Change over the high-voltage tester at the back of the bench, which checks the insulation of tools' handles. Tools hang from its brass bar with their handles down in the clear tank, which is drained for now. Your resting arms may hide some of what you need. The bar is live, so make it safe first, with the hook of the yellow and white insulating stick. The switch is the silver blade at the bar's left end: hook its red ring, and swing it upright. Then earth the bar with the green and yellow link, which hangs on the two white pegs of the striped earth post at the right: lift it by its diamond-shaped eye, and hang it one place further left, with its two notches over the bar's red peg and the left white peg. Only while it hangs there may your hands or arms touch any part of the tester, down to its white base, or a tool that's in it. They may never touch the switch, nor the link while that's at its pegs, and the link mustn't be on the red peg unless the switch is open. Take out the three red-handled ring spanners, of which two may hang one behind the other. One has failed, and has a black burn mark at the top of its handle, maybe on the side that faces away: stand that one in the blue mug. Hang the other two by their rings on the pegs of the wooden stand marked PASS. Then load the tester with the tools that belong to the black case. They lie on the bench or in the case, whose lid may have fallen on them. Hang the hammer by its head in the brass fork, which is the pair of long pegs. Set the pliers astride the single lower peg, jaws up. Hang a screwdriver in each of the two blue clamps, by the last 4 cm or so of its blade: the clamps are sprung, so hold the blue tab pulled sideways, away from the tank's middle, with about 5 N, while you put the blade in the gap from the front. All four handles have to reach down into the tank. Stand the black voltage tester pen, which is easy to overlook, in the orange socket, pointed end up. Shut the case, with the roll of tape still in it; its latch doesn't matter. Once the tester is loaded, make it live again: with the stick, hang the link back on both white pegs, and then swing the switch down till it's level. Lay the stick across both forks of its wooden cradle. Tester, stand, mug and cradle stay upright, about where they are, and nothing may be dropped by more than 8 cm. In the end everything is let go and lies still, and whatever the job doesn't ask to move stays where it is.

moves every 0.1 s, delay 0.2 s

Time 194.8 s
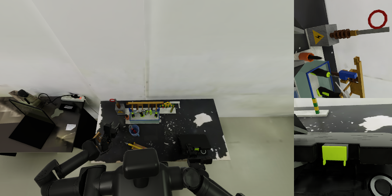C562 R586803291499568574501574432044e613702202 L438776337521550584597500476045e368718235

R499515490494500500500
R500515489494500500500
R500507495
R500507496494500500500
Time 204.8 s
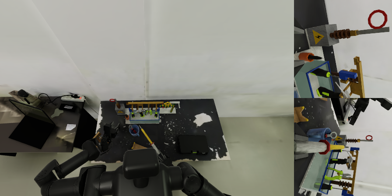C562 R523777284450516585586495551022e604720199 L438776337521550584597500476045e368718235

R523488528505523503490
R519498532506523503490
R516505534507523503490e452538490
R512510531506520503490
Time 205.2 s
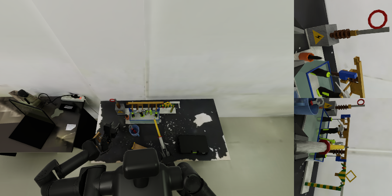C562 R532772294481508598598496520022e593726192 L438776337521550584597500476045e368718235

R511511529505518502490
R508508522504513501490
R505505516503509501490
R503502508502504501490
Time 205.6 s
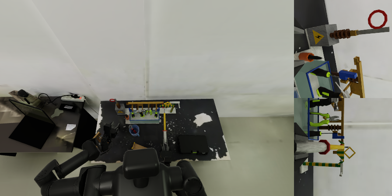C562 R537776305506501600600499494022e579738191 L438776337521550584597500476045e368718235

R501500503e501504504
R500499501
hold
hold
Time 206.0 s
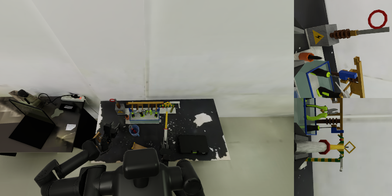C562 R537777307509500600600500491022e575741192 L438776337521550584597500476045e368718235

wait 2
R502497512
R502495523
R503491528
R504491527
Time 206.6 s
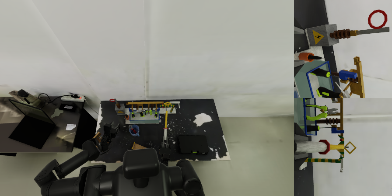C562 R537777312509501600600500491022e576743194 L438776337521550584597500476045e368718235

R503489519e507507513
R502486511e509503509
R500480504
R500475501
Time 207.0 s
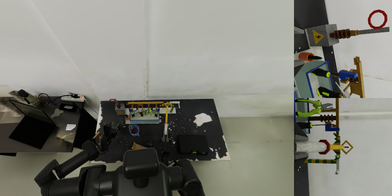C562 R538773319510500600600500490022e577745198 L438776337521550584597500476045e368718235

R501470499
R502466499
R505466500
R509468500
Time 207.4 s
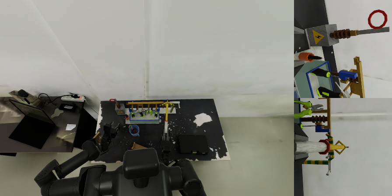C562 R538762320509500600600500491022e580743196 L438776337521550584597500476045e368718235

R520481500
R528491500
R533498501
R534499501
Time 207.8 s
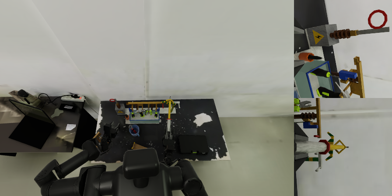C562 R544754320509500600600501491022e584738194 L438776337521550584597500476045e368718235

R529508500501499499490e509489497
R523516499501497499490e506493499
R518525499500496499490
R513527499500496498490
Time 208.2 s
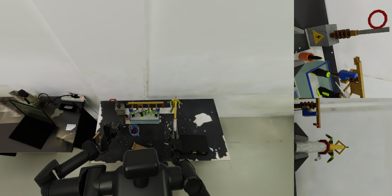C562 R555756320507499600600501493022e589734194 L438776337521550584597500476045e368718235

R507518500
R504514501
R503514501501499500490
R502515500
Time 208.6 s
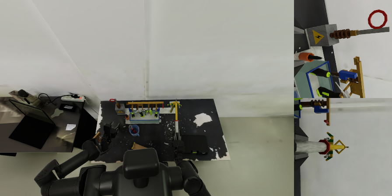C562 R559765320503499600600499497022e590734195 L438776337521550584597500476045e368718235

R501509500
R500507500
R500507500
R500508500
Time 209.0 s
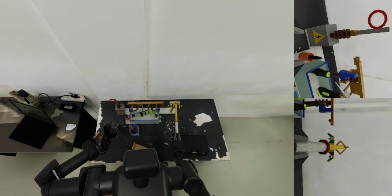C562 R559769320503499600600499497022e589736196 L438776337521550584597500476045e368718235

R500508500
R500507500
R500507500
R499504500
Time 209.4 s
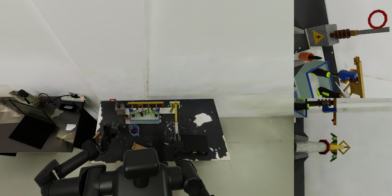C562 R559773320503499600600499497022e589738197 L438776337521550584597500476045e368718235

R499502500
hold
hold
hold
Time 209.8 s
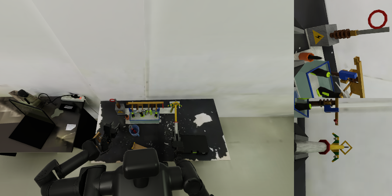C562 R559774320503499600600499497022e588737196 L438776337521550584597500476045e368718235

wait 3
R500504483
R499508467
R492511466498499501490
R486506474498497501490
R471494491499493500490
R460486503500490500490
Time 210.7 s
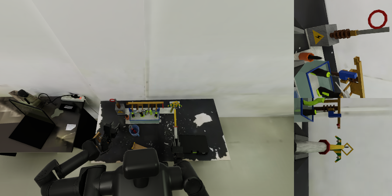C562 R556776309500498600600500500022e586735193 L438776337521550584597500476045e368718235

R452481511501489500490e495506502
R450483513500489500490e492510504
R449485513500489501490
R448488513501489501490
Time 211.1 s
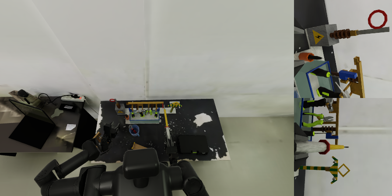C562 R538771311485500599599499515022e585736194 L438776337521550584597500476045e368718235

R447492514501489501490
R446493515500488501490
R446493514500488501490
R447492514501489501490
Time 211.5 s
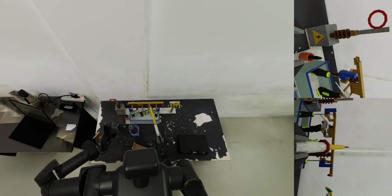C562 R513768317467500594594500533022e580745200 L438776337521550584597500476045e368718235

R447495514501489500490
R447498514501489500490
R447503514500489500490
R448507514500488500490
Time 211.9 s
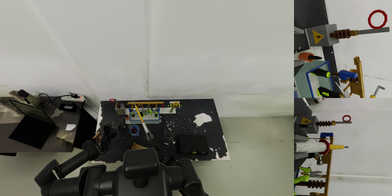C562 R494766321453499589589499546022e574753208 L438776337521550584597500476045e368718235

R455508512500490501490
R461509511500492501490
R470508508500494500490e497510530
R479505506500495500490e504507528
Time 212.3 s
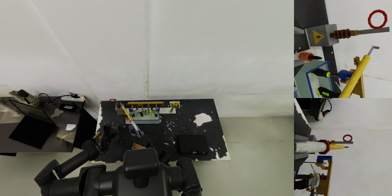C562 R475770325441499581581500559022e568760218 L438776337521550584597500476045e368718235

R489503503501497499490
R497502501
hold
hold
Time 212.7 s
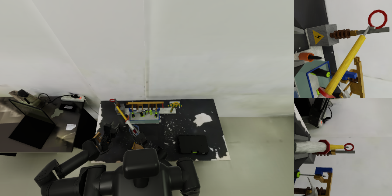C562 R470771327438499578578500562022e566762226 L438776337521550584597500476045e368718235

hold
R494496508
R488492517
R485490521
R485492520e495505529
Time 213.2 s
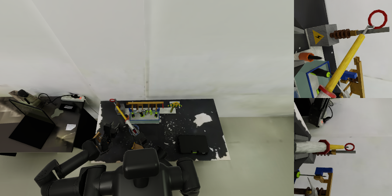C562 R468770330438499579579499562022e565763228 L438776337521550584597500476045e368718235

R492494513e505503526
R498493508
R509493503
R518491501
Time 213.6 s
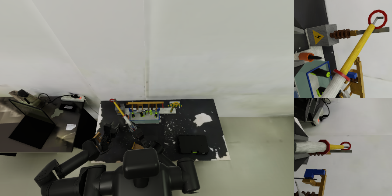C562 R464767336438499579579500562022e565764235 L438776337521550584597500476045e368718235

R523497498500503500490e521495498
R523503495500505500490e519495495
R516510489500509500490
R511515486500513500490
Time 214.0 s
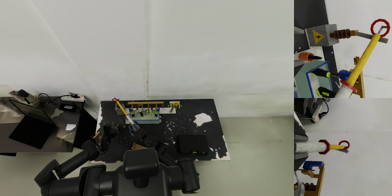C562 R472765335441498580580499559022e568763234 L438776337521550584597500476045e368718235

R502522485499513501490
R498523487498511501490
R497516492498506500490e495501500
R496512495499504500490e499502507
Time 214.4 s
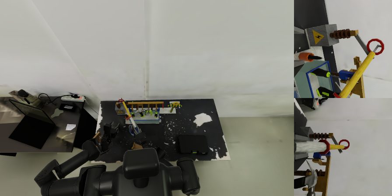C562 R475773330457498590590500543022e566763229 L438776337521550584597500476045e368718235

R495510497501503500490
R493511496500503500490
R496507498
R496506498499502500490e501501509
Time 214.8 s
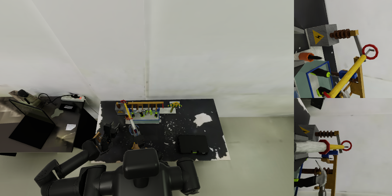C562 R473776329461497592592500539022e564764230 L438776337521550584597500476045e368718235

R496506499e502502512
R494506498500501499490
R495506498
R495506498500502500490
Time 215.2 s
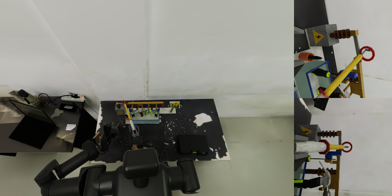C562 R472778328464498593593500536022e563764232 L438776337521550584597500476045e368718235

R497504500e500501508
R499502500e503501508
hold
R500502499
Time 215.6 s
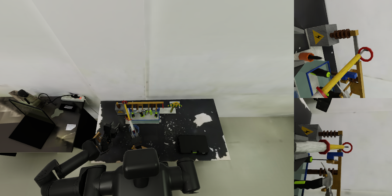C562 R471779328466498594594500534022e562765233 L438776337521550584597500476045e368718235

R500502500
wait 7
R504497501500498500490
R508492502500496500490
R510494496
R508497490
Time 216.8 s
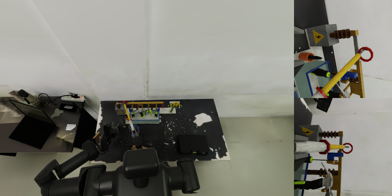C562 R472779328463499593593500537022e564764234 L438776337521550584597500476045e368718235

R508502480e514496494
R510503474e516495491
R513494484502495501490
R515483497503493502490
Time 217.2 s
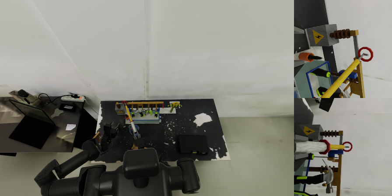C562 R476780321461498592592500539022e573762233 L438776337521550584597500476045e368718235

R521477497501493499490
R521478489498492496490
R520487470492492491490
R518495456488494488490
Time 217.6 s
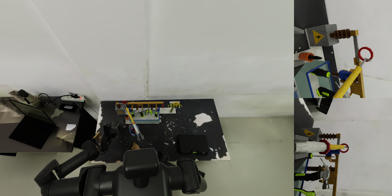C562 R483774319452500588588498548022e584757231 L438776337521550584597500476045e368718235

R518502449486491489490e540466480
R518507450486487491490e541462487
R523516455489484494490
R524521458491481497490
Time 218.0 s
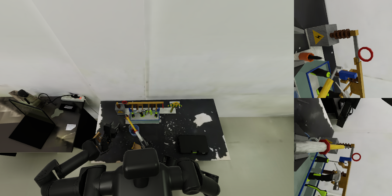C562 R491776300443525578579493560022e601744228 L438776337521550584597500476045e368718235

R526529464494479499490
R526532468497478502490
R526540483501479504490
R525545495503480505490
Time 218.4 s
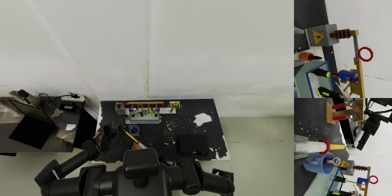C562 R500786284422532554557500582022e613731231 L438776337521550584597500476045e368718235

R519546505504485504490
R513544508503490503490
R505537506502495502490
R501532504
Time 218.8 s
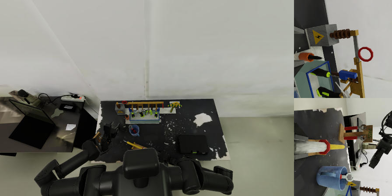C562 R508806283409525534536500593022e610736234 L438776337521550584597500476045e368718235

R498521500e483517493
R498513500e488512494
R500507501
R499505500
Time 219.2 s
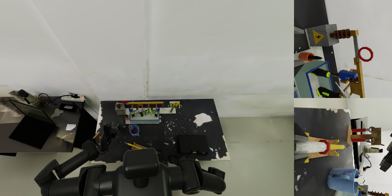C562 R508815284409525534535500594022e604743233 L438776337521550584597500476045e368718235

R499501501
hold
hold
hold
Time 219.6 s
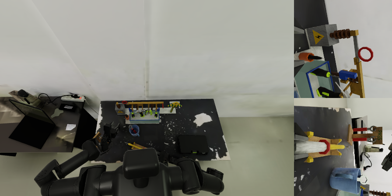C562 R508816284409524534535500594022e603744233 L438776337521550584597500476045e368718235

R499499500500500500519
R499499500500500500519
R499499500500500500516
R500499500500500500505
hold
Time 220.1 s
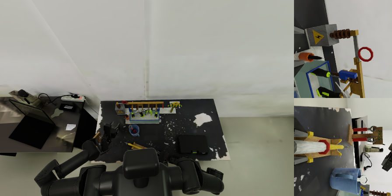C562 R508816284409524534535500594039e604743233 L438776337521550584597500476045e368718235

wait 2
R508481497
R516464495
R514455495
R506452495
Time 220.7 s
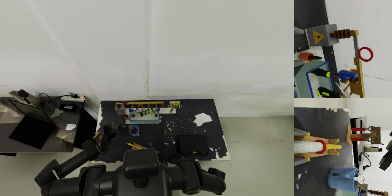C562 R511809283409524535536500593040e608738233 L438776337521550584597500476045e368718235

R501470496
R500490497
hold
hold
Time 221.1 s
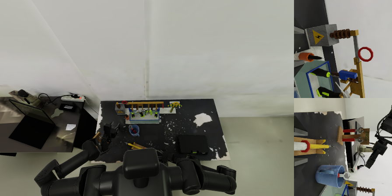C562 R513797282409524534535500594040e616728235 L438776337521550584597500476045e368718235

hold
hold
hold
hold
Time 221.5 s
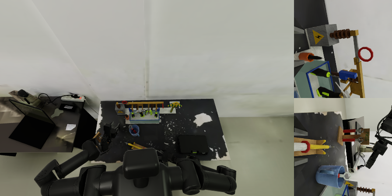C562 R513797282409524534535500594040e616728235 L438776337521550584597500476045e368718235

hold
hold
hold
hold
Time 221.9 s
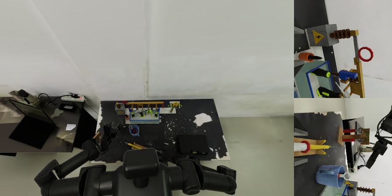C562 R513797282409524534535500594040e616728235 L438776337521550584597500476045e368718235

hold
hold
hold
hold
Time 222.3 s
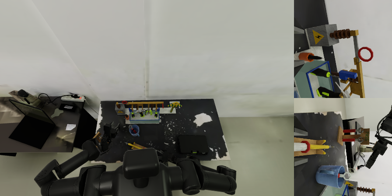C562 R513797282409524534535500594040e616728235 L438776337521550584597500476045e368718235

done
